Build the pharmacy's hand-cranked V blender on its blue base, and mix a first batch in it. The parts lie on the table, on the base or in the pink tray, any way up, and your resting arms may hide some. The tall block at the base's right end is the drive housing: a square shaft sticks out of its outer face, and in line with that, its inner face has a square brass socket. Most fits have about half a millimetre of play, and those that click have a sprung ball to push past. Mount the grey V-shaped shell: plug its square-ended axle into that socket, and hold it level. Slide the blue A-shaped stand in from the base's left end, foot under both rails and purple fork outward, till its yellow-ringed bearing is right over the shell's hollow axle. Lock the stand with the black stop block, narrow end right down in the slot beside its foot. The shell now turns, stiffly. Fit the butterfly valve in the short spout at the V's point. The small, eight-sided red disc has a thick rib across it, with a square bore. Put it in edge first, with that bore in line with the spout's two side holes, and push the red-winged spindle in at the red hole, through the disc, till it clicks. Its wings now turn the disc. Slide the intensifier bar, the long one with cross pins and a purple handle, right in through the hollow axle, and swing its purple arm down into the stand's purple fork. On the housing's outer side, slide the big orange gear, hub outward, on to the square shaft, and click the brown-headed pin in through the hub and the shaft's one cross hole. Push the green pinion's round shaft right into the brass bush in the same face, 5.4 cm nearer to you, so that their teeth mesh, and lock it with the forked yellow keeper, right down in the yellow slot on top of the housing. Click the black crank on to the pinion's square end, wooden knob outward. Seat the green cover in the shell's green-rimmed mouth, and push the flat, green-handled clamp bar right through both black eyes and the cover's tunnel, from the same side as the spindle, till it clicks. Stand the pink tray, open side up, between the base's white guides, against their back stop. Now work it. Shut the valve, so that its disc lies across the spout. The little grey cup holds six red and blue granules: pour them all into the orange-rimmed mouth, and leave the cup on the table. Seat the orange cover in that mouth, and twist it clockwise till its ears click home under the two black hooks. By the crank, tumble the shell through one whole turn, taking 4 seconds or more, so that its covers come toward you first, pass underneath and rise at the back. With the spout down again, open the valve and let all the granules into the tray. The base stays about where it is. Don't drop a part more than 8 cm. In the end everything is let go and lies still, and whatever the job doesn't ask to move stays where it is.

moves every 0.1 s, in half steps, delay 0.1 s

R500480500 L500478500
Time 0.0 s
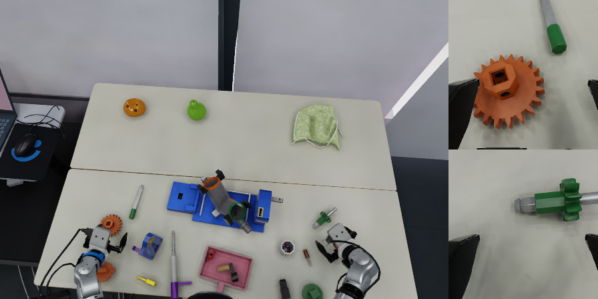C562 R585769316469569566582484555082e569727250 L411766319517552584595515471082e423736240

R500460500 L500458500
R502444488503506508500 L501426492500502498500
R503440478505514519500 L504406488503502494500
R513450451511528534500 L513388464506510487500
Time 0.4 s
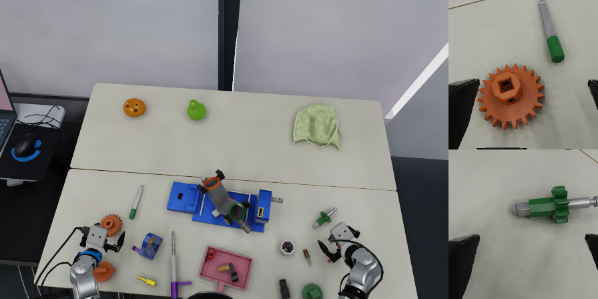C562 R586761312469567567585488551082e571726243 L411754317518552583594514470082e421732237

R522456434518540545500 L522382443509516479500
R528450417521548548500 L535380426509524479500
R531436414522550546500 L546376422511530481500
R527416409518548541500 L554390421508534487500
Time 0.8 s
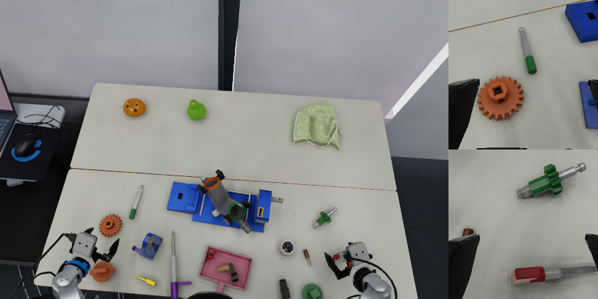C562 R590757298472556578596508529082e570726230 L416738306533547582591506460082e419727230

R523406408517544537500 L558404423507534491500
R508402416510536532500 L561428430503534496500
R495402422504530527500 L558446434498532498500
R477412436497522524500 L551468441496528499500
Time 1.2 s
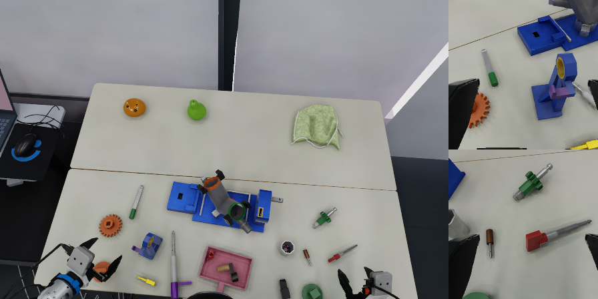C562 R593743283481547586597525507082e567723216 L426725294550545574581504442082e419722224

R466422444493516521500 L546480446494524499500
R459438460489510519500 L534498460494518499500
R458450468488506516500 L525510469494512499500
R463466476486504514500 L510510483496506497500
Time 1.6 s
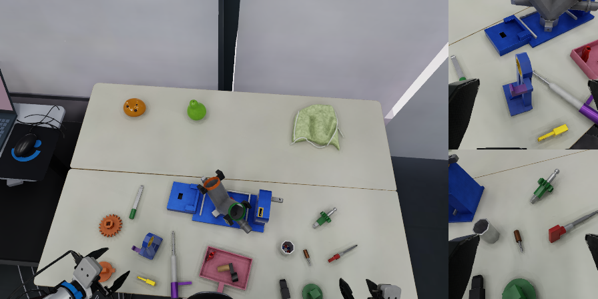C562 R586731276481550585593536500082e565718210 L433723286559547565573503432082e420720220

R467476479486504510500 L503506490e505486482
R482488485491504507500 L498504498e502484486
R494496489495502505500e497486490 L498500500
R501500492e495488489 L496498501
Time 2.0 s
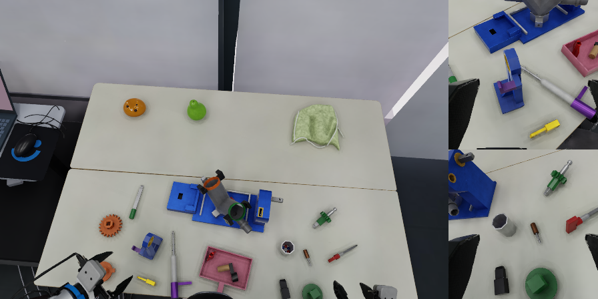C562 R581728274479553582592539498082e566716210 L434724285561548563571503429082e421719219

R503502492 L494500499
R503502494 L496502499
R505504493
R505502495
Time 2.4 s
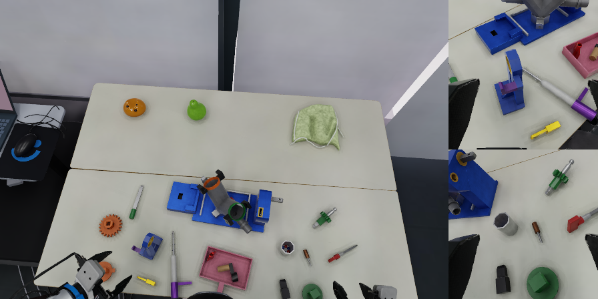C562 R581728273479553582592540498082e565715209 L434724285561548563571502430082e421719219

R503502496
hold
hold
hold
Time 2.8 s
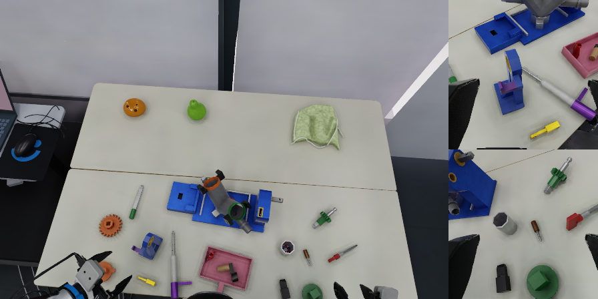C562 R582728273479553582591540497082e565715209 L434724285561547564572502430082e421719219

hold
L517506510504504503500
L531512521507508507500
L558522535510516512500
L572528545512520516500
L589536555513526520495
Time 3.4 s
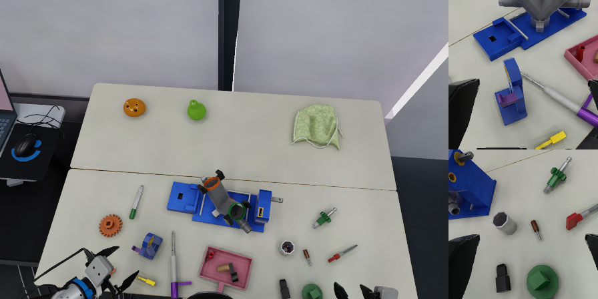C562 R582728273479553582591540497082e565715209 L441727291563547562567509426082e419721223

L594542560515526522495
L591544558515526522500
L584542551515524520500
L574538545514520518500
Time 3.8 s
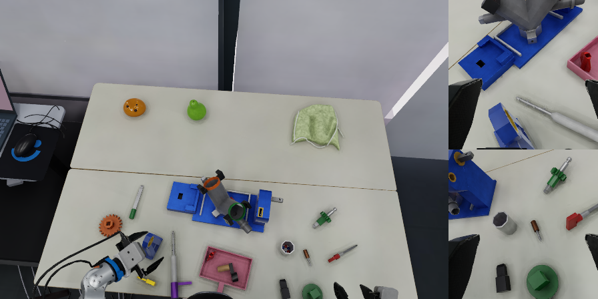C562 R582728273479553582591540497082e565715209 L457733301566549557553523418078e416722233

L569534542512518516500
L561532539510516516500
L555532536510516516500e496476566
L550530533508514515500e501482565
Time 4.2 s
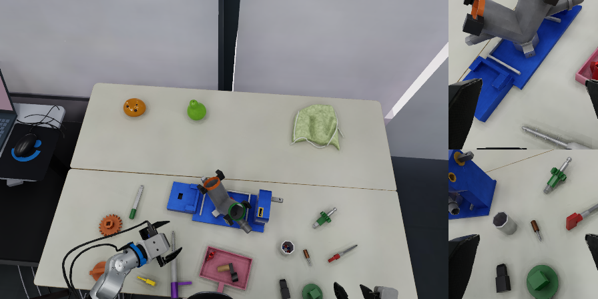C562 R582728273479553582591540497082e565715209 L468737308568550553542533415078e415720246

L550530533508514513500
L553530536510514514500
L553536538510514518500
L562540543511518520500
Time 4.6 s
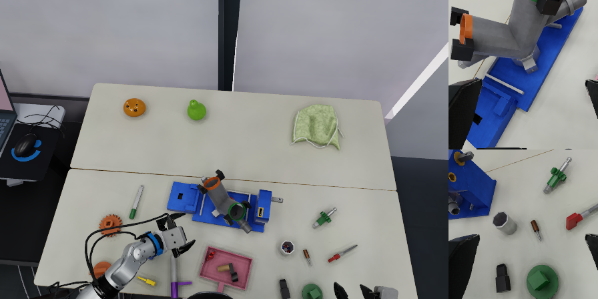C562 R582728273479553582591540497082e565715209 L479741314570551550531541414078e418721258

L569544550513518522500
L569544552515520524500
L564540550515518524500
L554532546515516520500
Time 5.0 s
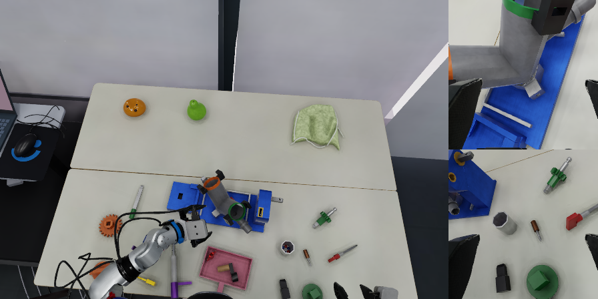C562 R582728273479553582591540497082e565715209 L492748322571555544517548414078e427726271

L551520542516516516500
L539510536516514514500
L534502531514512512500
L519494521511506508500
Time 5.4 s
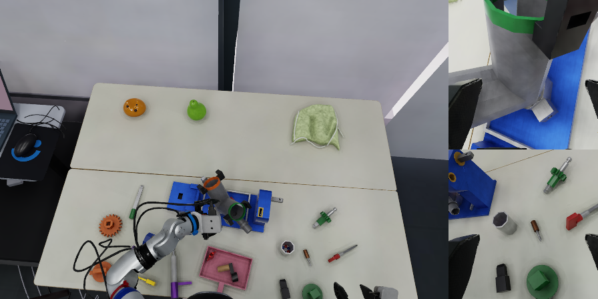C562 R582728273479553582591540497082e565715209 L499753328570559541506553415078e434727277

L510488514510504503500
L505482509510502501500
L507478509510502499500
L505478509510502501500
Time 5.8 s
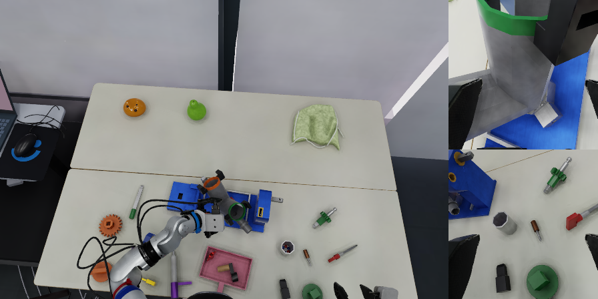C562 R582728273479553582591540497082e565715209 L500754328569560541504553415078e436727279

L507478509510502499500
L505480507508502499500
L503486505
L504488503
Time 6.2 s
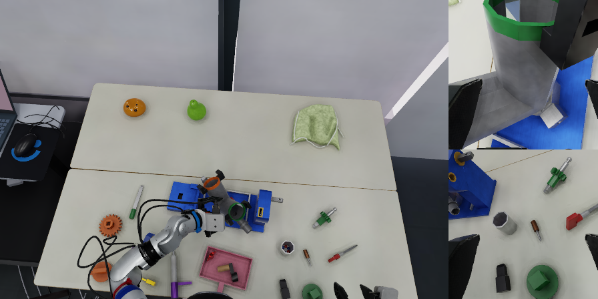C562 R582728273479553582591540497082e565715209 L501752329569558542504556417078e436727279

L502494502
hold
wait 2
L513512510
L526524518
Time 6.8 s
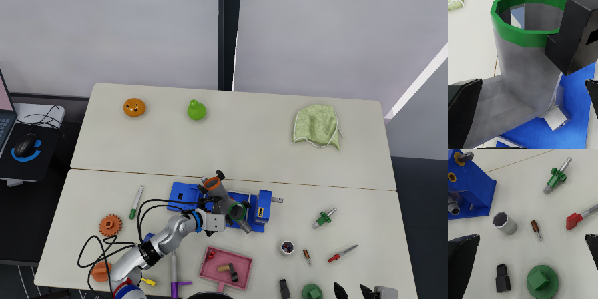C562 R582728273479553582591540497082e565715209 L501752330570557543504557418078e437727280

L529530520
L524534518
L516526512
L513522508
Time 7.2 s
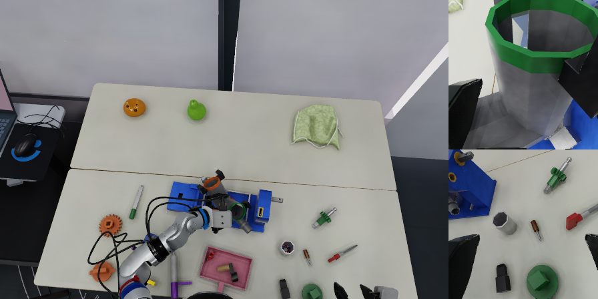C562 R582728273479553582591540497082e565715209 L506756333570557543504557418078e441729281

L505514505497502504460
L504508501498502502460
L502506498498502502460
L503504496500502502460
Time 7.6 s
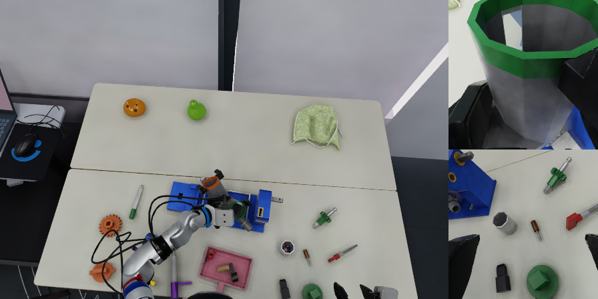C562 R582728273479553582591540497082e565715209 L507757334569558543504557418057e443729282

L503504496500502502460
L503504496500502502460
L503504496
L501504496
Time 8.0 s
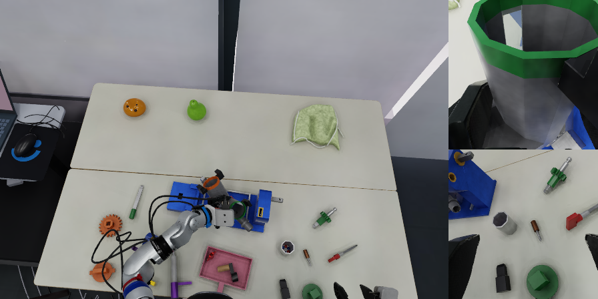C562 R582728273479553582591540497082e565715209 L507757334569558543503557418057e443729282

L501502496
hold
hold
hold
hold
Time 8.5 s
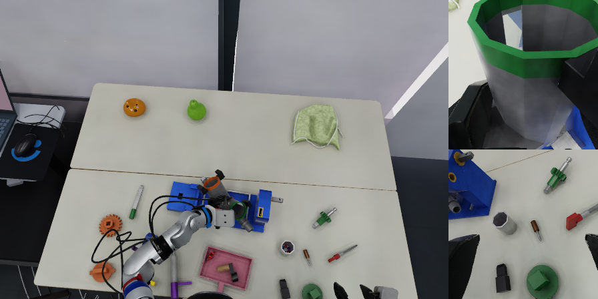C562 R582728273479553582591540497082e565717210 L507757334569558543503557418057e443729282

R503506519505506497500 L498482500
R504512539511510492500 L498460498498500498490
R500524567518514486500 L488440486493498479490
R498536581523514483500e487568534 L483420477488496456490
R490540594528510476500e475572533 L475400466482494431490
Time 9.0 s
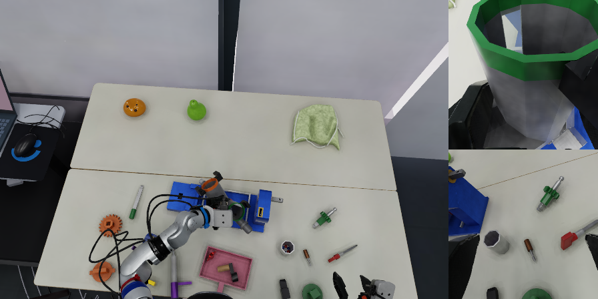C562 R583731283490544589594534493082e564725214 L504753330572557539508550414057e439729279

R484540599533504470500 L472386456478494416490
R474532593535498467488 L469372451477494406490
R468530582533492464488 L465364450478492404490
R457522573531484464493 L461362450480492404490
